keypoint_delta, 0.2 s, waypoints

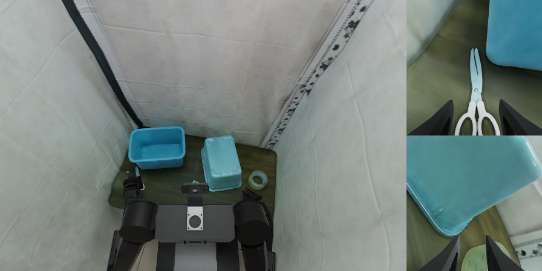R 259 1253 373, -40 26 88, 47 -76 45, 27. L -396 1261 447, -18 69 70, 97 0 25, 45. Camera 1348, 1 86 51, 100 -1 0

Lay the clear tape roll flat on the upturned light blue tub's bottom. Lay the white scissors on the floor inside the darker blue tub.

R508491494508496508526497508 L500500500504500501496500499
